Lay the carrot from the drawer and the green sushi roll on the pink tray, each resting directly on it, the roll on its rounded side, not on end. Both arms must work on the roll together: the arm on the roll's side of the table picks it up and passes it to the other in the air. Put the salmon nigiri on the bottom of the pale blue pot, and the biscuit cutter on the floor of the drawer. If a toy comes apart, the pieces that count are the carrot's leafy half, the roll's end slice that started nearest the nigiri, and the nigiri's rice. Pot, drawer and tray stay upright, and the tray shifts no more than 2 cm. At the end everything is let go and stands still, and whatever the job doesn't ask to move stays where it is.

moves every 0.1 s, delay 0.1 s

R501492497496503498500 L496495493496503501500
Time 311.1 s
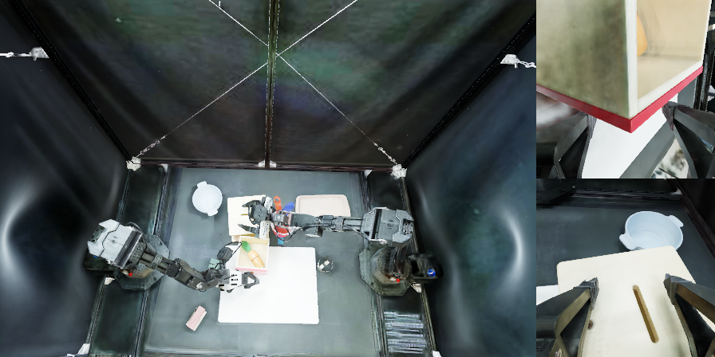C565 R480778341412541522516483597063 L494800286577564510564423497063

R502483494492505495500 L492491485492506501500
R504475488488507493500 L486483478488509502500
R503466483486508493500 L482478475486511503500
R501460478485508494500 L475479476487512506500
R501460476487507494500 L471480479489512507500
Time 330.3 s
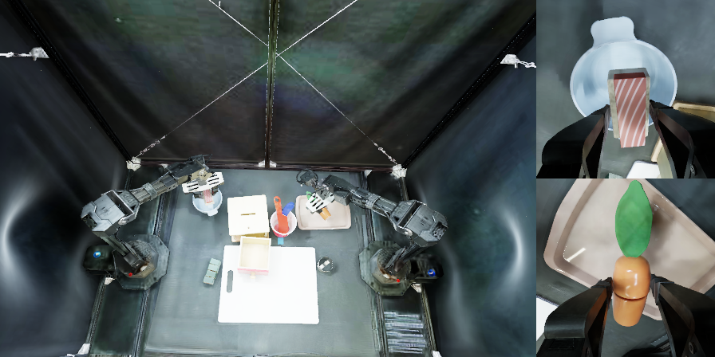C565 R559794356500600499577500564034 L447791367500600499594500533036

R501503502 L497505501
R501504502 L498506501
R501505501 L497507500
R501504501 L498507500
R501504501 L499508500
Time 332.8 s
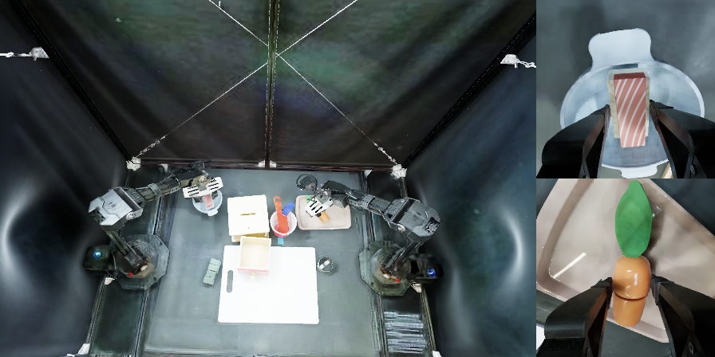C565 R559804356500600500578500563034 L445804368501600500594499534036

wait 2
R500499500
R500497500
R500497500
R499496501
R498495501
R499494501
R497494502
R497494503
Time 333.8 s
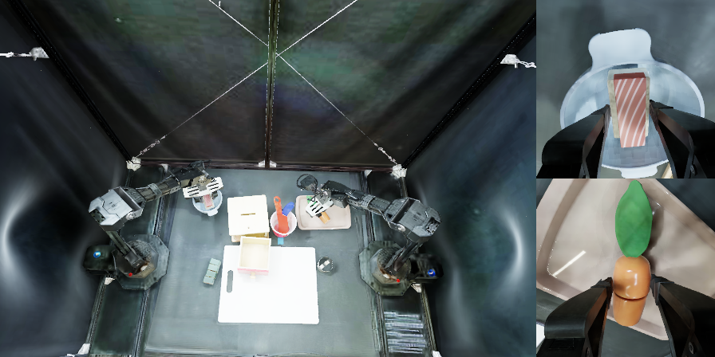C565 R560804356501600499578500563034 L445804368501600500594499534036

R496494504
R496494504 L500503500
R496494504 L500506500
R495493504502500502519 L500505500500500500515
R495494504502500502519 L500505500500500500515
R496494504502500502515 L499505499499500501513
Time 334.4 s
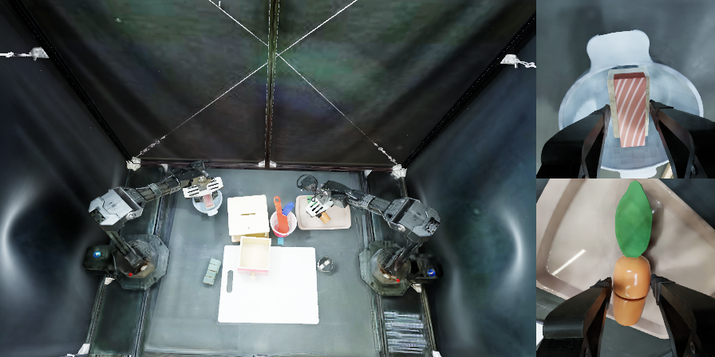C565 R560804355501600498578500563043 L445804368502600501594498533042

R496494504 L499504499
R495494504 L499504499
R496494504 L499504499
R496494504 L499504499
R497483504 L499495499
R496473504 L499485499
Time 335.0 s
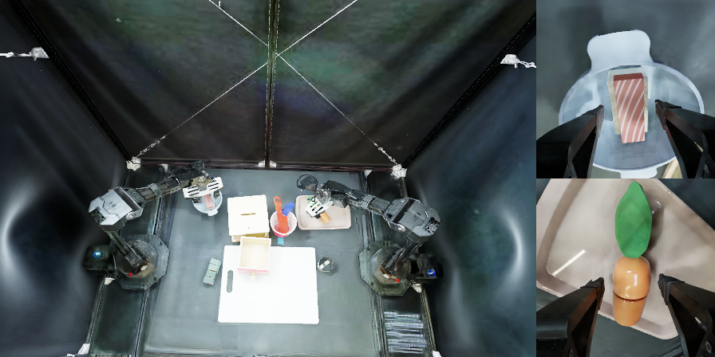C565 R560804355501600498578500563051 L445804368501600501594499533049

R495463504502505502500 L501464501502502500500
R494457505502509502500 L503448503505503499500
R495457505502515502500 L505445497511507499500
R495459504502519503500 L506449490515511500500
R496465503503519503500 L509467476515511500500
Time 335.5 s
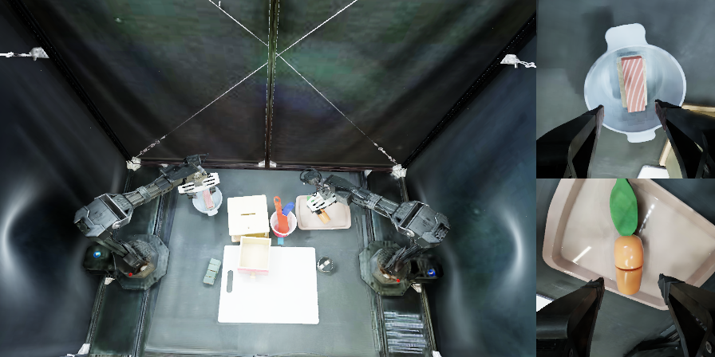C565 R561792355502600498585499553051 L444788367500600507596498529049

R496472502503518502500 L508484465513510500500
R496475501503516502500 L507495460511509501500
R496478498503515503500 L507499460510509501506
R495479495502514503500 L507501459510509501506
R495481492502514503500 L507503459511509501500
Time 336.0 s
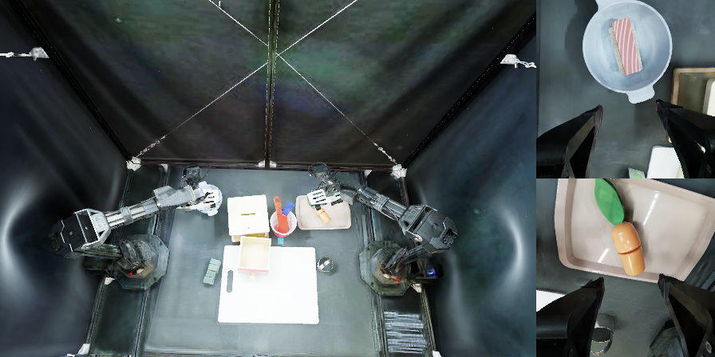C565 R561784354502600498596499527051 L446780352502597526598493516053

R495485494502509502500 L505503472507507501500
R495487491502509502500 L504503472507508501500
R496488487502511502500 L504504469509507501500
R497488482501513502500 L506504459510509502500
R498491486501508501500 L504504471507507502500
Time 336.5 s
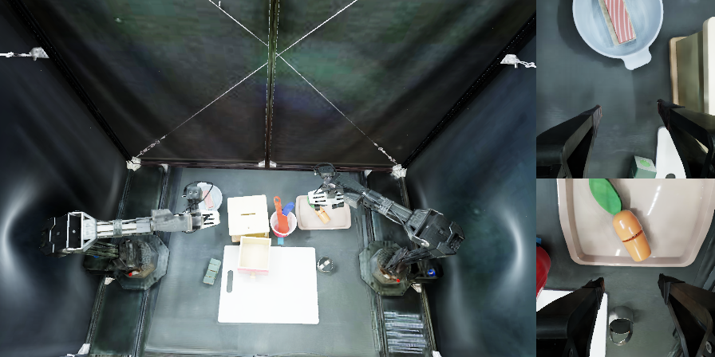C565 R561779350500600500600500509051 L448781337506592538599491506055

R499494485501509501500 L503504472507507502500
R499495482501511501500 L503504469509507502500
R499495478501513501500 L505504459511509502500
R499495484501508501500 L504504471508507503500
R499496485501508501500 L502506473508507504505
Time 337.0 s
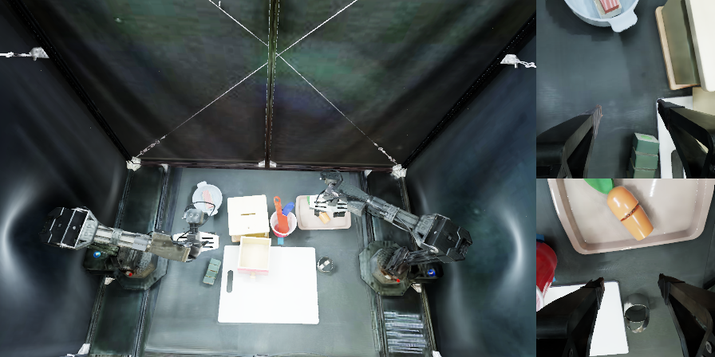C565 R561778343500600500600500491051 L450781322510587547600491496055

R500496483501511500500 L503505470510506503505
R499496479501513500500 L505505459511509502500
R499496485501508501500 L505503471508507502500
R500497485501509501500 L506503471508507502500
R500497483500512500500 L507502468510506501500
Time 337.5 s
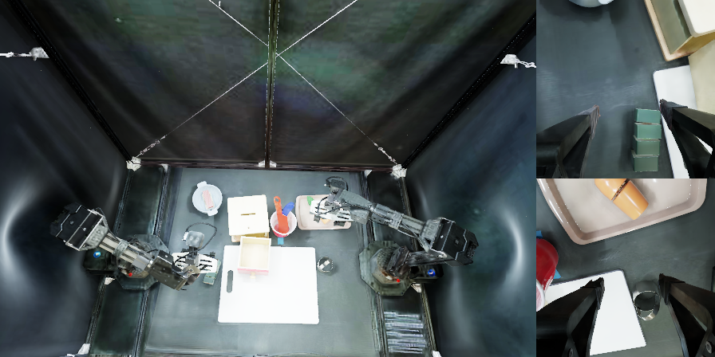C565 R561777336500600500597501475051 L450783310512582556599495486059

R500497479500513500500 L508502458512509501500
R500497485501508500500 L506502469508507501500
R500497483501510501500 L505510473508506501500
R500497479501514501500 L506518472509505500500
R500497480500512501500 L505518471509506501500
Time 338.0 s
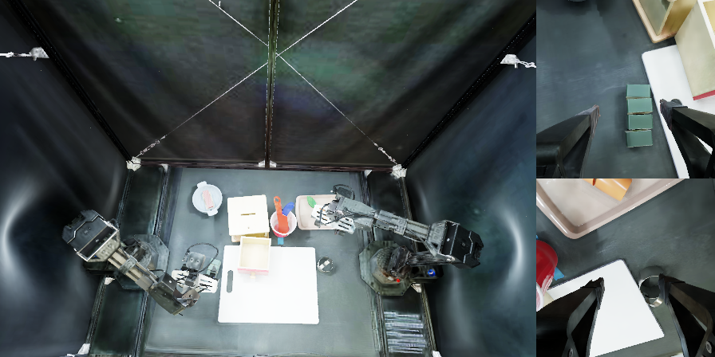C565 R561776329499600501590501456051 L452785297516574565598498478059

R500497476500514500500 L503518480505505501500
R501497473500519500500 L502520490503502500500
R501497468501520500500 L502515496
R501497467501520500500 L501509498
R501500469501520500500 L499505499
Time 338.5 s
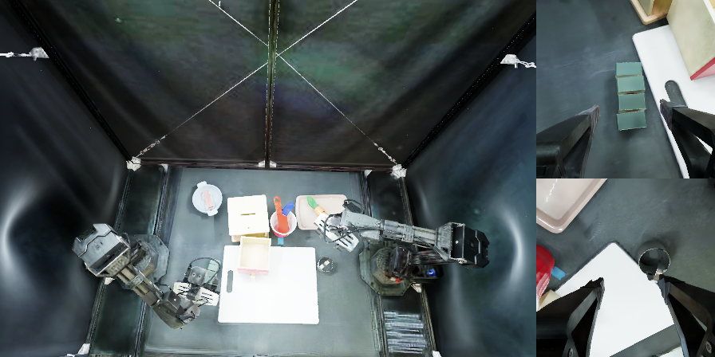C565 R561775316499600501571502429051 L453791291519571568597499475059

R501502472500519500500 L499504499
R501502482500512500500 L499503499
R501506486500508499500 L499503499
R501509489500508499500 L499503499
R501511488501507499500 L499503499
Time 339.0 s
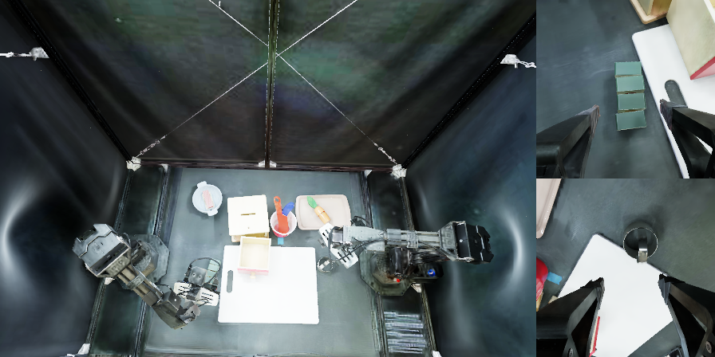C565 R562776307499600501555502417051 L453791291519571568597498475059

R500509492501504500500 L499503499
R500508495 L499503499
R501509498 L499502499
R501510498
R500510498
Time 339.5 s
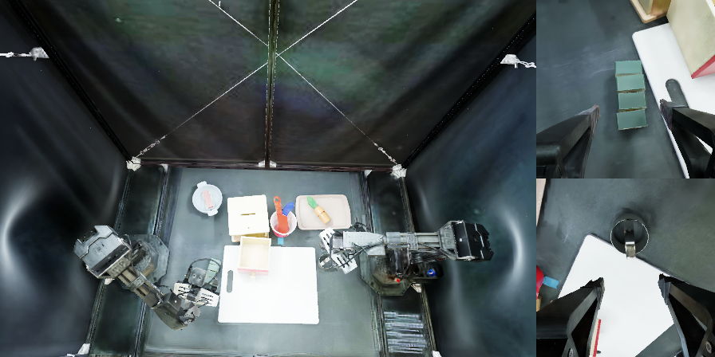C565 R562780305498600502551503414051 L453792290519570568597499474059

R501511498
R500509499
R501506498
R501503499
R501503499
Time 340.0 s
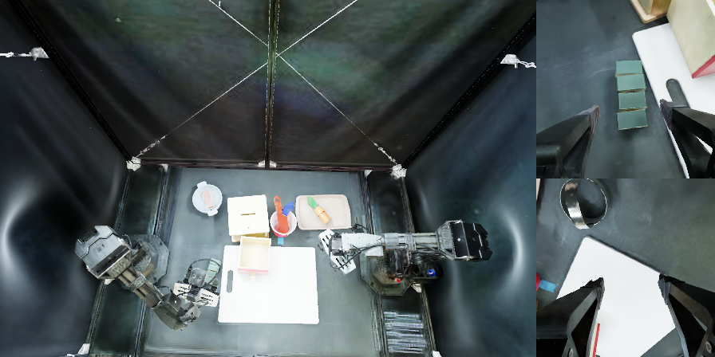C565 R562782305498600502551503414051 L453792290519570569597500474059

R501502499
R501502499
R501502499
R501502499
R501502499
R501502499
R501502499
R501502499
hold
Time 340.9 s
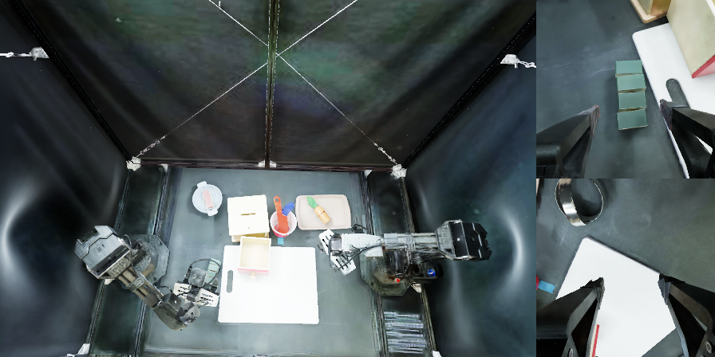C565 R562783304498600502551503414051 L453792290519570569597500474059

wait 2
R503500510500498499500 L500507500
R505500520500496499500 L501513501500499500500
R509500532500495499500 L501516501
R512500539500495500500 L500517501
R511499535500496501500 L500514502500499501500
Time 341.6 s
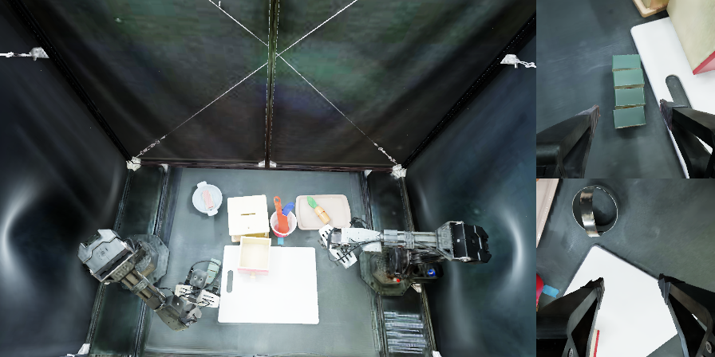C565 R564783311500600502557502418051 L454796290519570569597499474059

R510502532500496501500 L499516503
R509505531500495500500 L498518504
R506511524 L498519504
R504516517 L498518505
R502520508 L499512504
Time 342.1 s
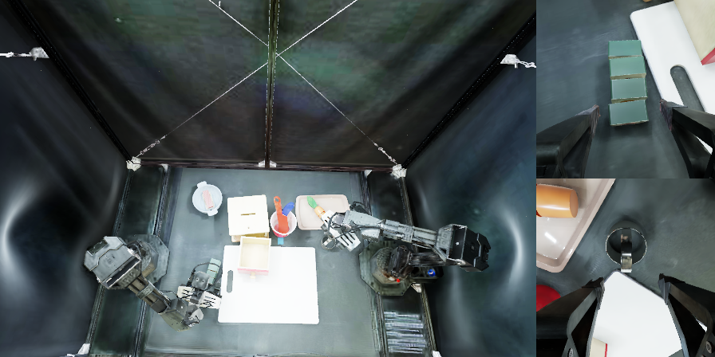C565 R567786324500600502563502422051 L454803289519570569597499474059

R501521505 L499506504
R501520503 L499502505
R501519503 L498501505
R501512502 L498501505
R501505502 L498501505
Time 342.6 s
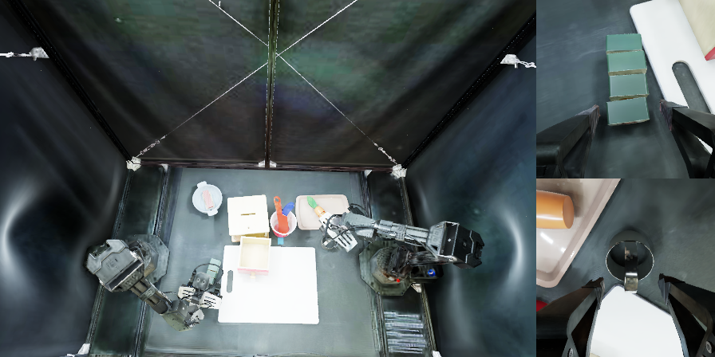C565 R567794325500600502563502422051 L454805289519570569597500474059

R501501502500500501460 L498501505500498500460
R502501502499500500460 L498501505500498500460
R501500503500500500463 L498500504500498500460
R501500502500501500482 L499501505500499500465
R500500502500501500490 L499500504500499500465
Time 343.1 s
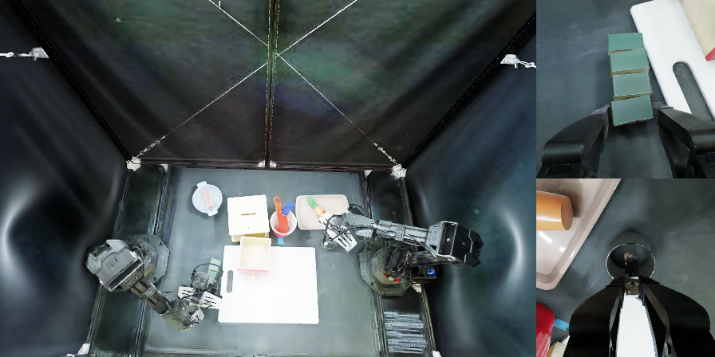C565 R567795325499600502563502423011 L454805289519570569597499474036

R501500502500501500490 L498501505500499501465
R501499503500501500490 L498501505
R501489502 L498490505
R501479502 L498479505
R494459501 L499458504500501500490
R487445500 L501443502499503499490
R472443494501497503490 L516442490499507498490
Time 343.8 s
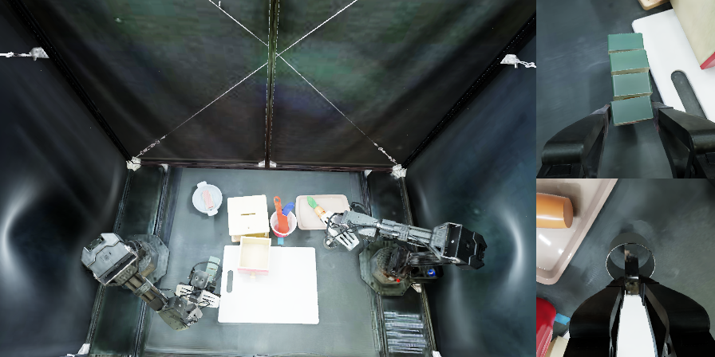C565 R568788324502600501563500422011 L453797290519570569596501472036

R460447487501493503490 L530448479499510498490
R456457486500492503490 L536464474499510498490
R460467488500493502490 L536474475498508498490
R462472490500495502490 L535482475499507499490
R472480492500496502490 L526488483500505499490
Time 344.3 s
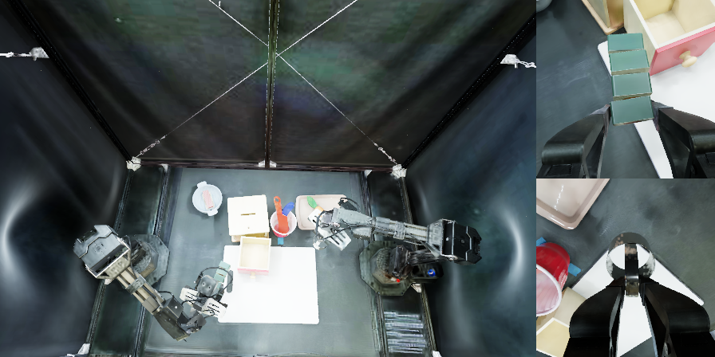C565 R554770319501600501569501428011 L465780282528571565592500460036

R469481493501496502490 L526489484500504499490
R464482493501496502490 L529488483500505499490
R459480492501495502490 L533486480499506499490
R470483495500496502490 L524488487499504499490
R468486496500496502490 L518490493
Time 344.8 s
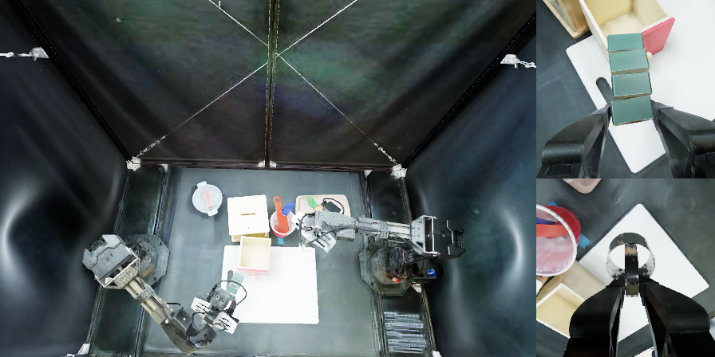C565 R540765316501600502574500433011 L476776272534571562587501452036

R463486496500496503490 L516491495500502499490
R457486494501495503490 L517491494
R468486495501496503490 L513492497
R468488496500495503490 L508493501
R463488497500495503490 L506494503
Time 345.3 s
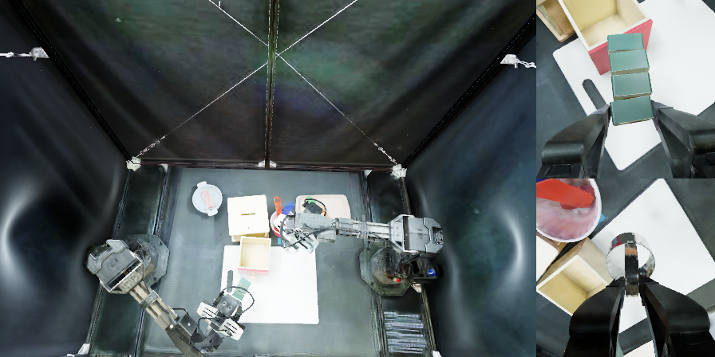C565 R526763313502600502577500437011 L480774269535571561586501449036

R457488496500494503490 L505495503
R469488496500495503490 L504496502
R469488496500495503490 L503497502
R463487497500495503490 L502497501
R457487496500494503490 L502497501
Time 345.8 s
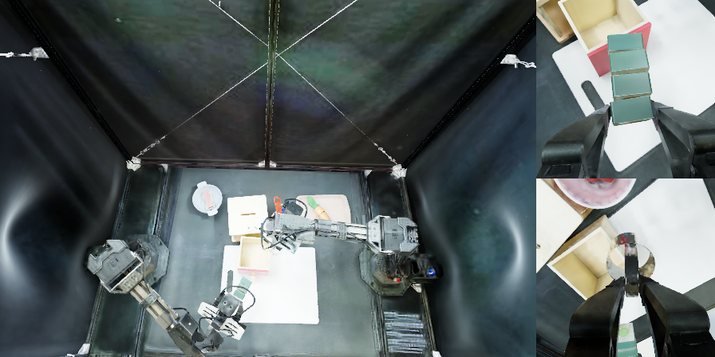C565 R512763312502600502581499442011 L481774269535571561586501449036

R469486496500496504490 L502497501
R471493496500496504490 L503497501
R468500496500495504490 L503497501
R473500496500496504490 L502497501
R484509498500497504490 L503497501
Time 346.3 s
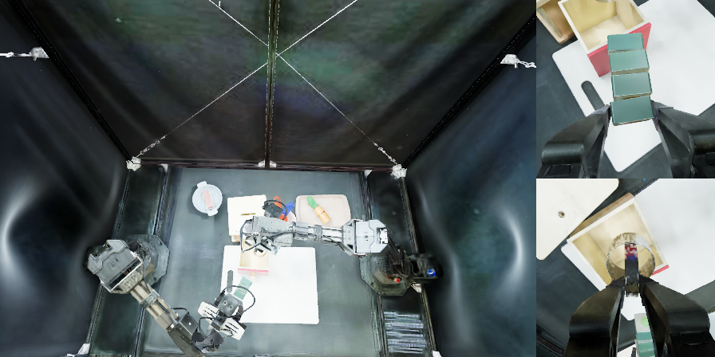C565 R498766311502600501584499447011 L481774269536570561586501449036

R491515499500498504490 L502498501
R495514500500499503490 L502498501
R498514500 L502498501
R499513500 L502498501
R499511500500499503490 L501498501
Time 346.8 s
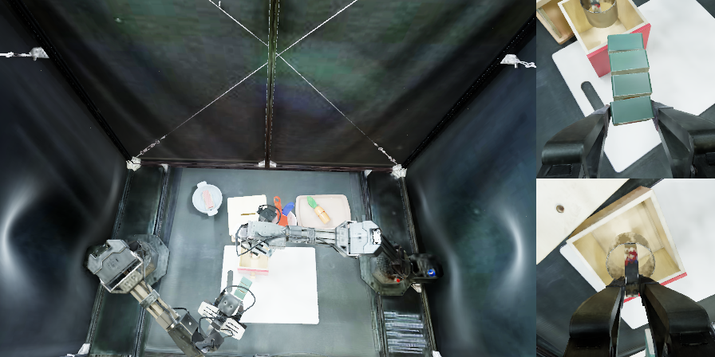C565 R494775310502600501585499448011 L481773269536570561586501449036

R499508501 L501498500
R499504501 L501498500
R499501500 L501498500
R499499501 L501498500
R499499501
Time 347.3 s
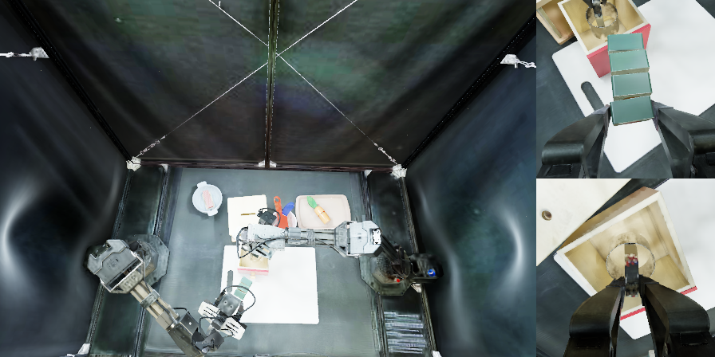C565 R494782310501600501585500448011 L481773269536570561586500449036

R499498501
R499498501 L501498500
R499497501
R498494501
R498492501
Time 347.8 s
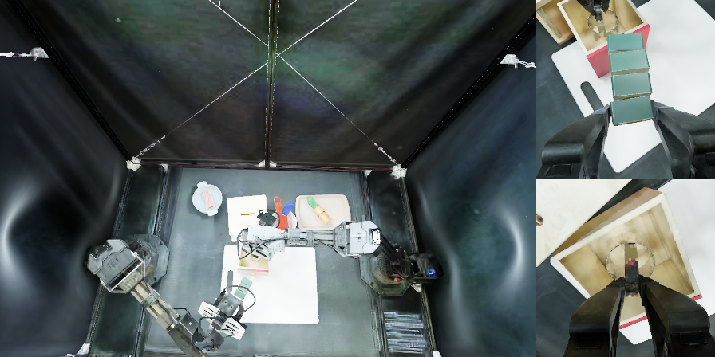C565 R494786310501600501585500448011 L482773269536570561586500449036

R499491501
R499490501
R498490501
R499489501
R499489501
R498489501
R499489501
R498489500
R499489501
R498489501
R499489501
R498489501
R498489501
R498489501
R498489501
R498489501
R498489500
R498489501
R499489501
R498489501
R499490501
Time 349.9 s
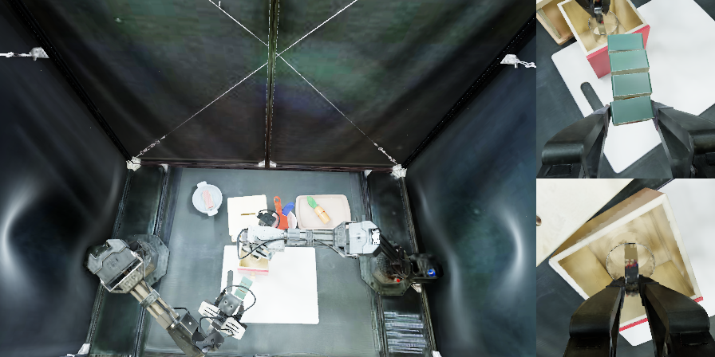C565 R495786310501600501586500448011 L482773269536570561586500449036

R498489501
R499490501
R499493500
R499495500
R500497500
R501498500
R501499500
R501498500
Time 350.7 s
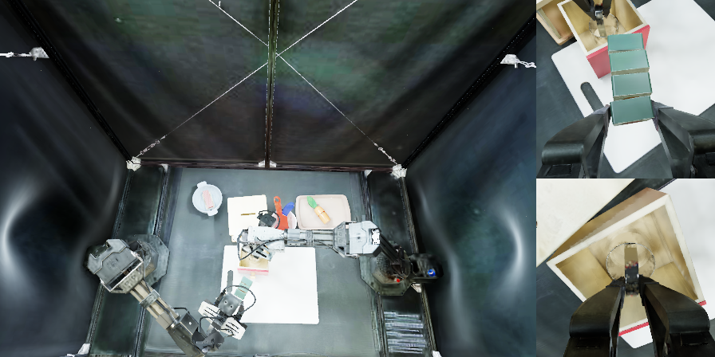C565 R494788310501600501586500448011 L482773269536570561586500449036

R500498500
R500499500
R500498500
R500500500
R500501500
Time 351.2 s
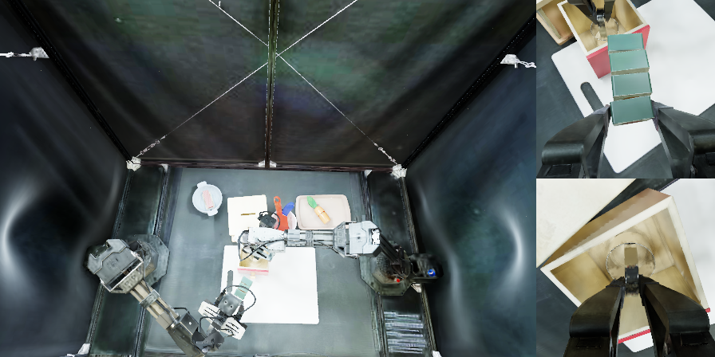C565 R495790310500600501586501449011 L482773269536570561586500449036

R500501499
R501503500
R500504500
R500504500
R500505500
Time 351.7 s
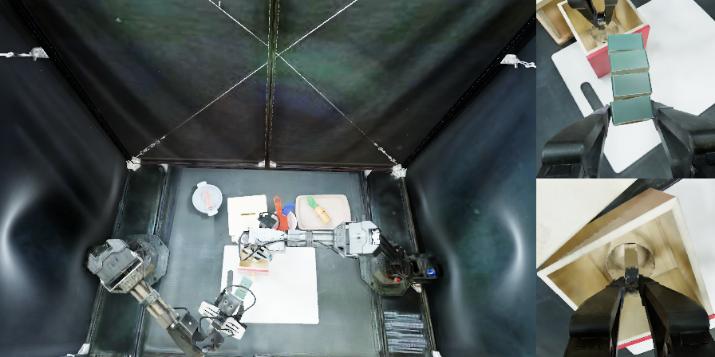C565 R494792310499600502586502449011 L482773269536570561586500449036

R501507500
R501507499
R500500500
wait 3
R499500500500500500526
R499500500500500500526
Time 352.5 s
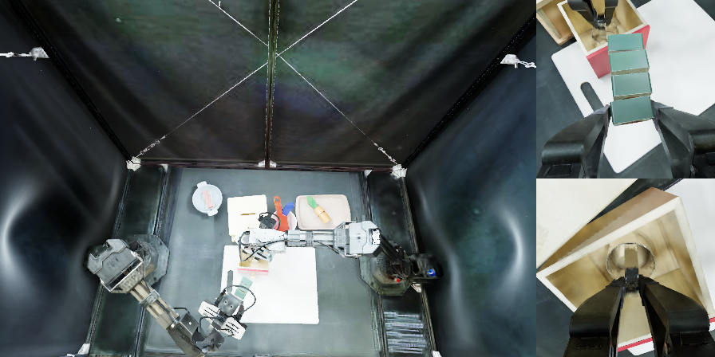C565 R494793310499600502586502449016 L482773269536570561586500449036

R499500500500500501519
hold
R499498500
hold
hold
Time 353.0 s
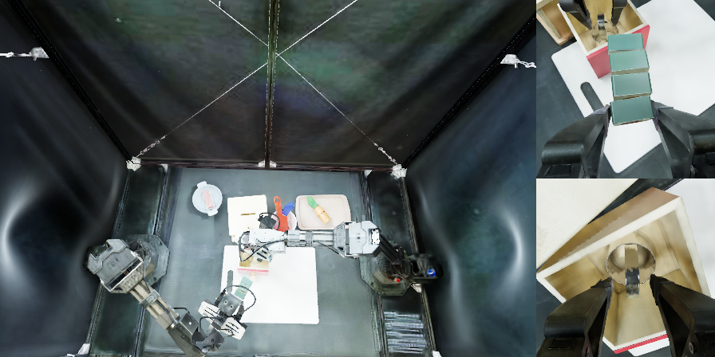C565 R494793310499600502586502449035 L482773269536570561586500449036

R500488500
R500478500
R499464500
R496452500499500503500
R496448500498500504500
R505450497497500505512
